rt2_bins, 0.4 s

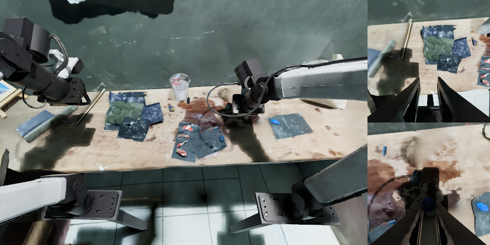R 331 -204 53, 46 -3 -89, -3 -100 1, 25. L 251 319 191, 40 -1 -91, -1 -100 1, 34. Camera -90 -9 559, 58 4 -81, 2 -100 -3

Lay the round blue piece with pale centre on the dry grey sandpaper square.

0 93 54 123 129 125 99 205 128 128 128 128 128 128 165
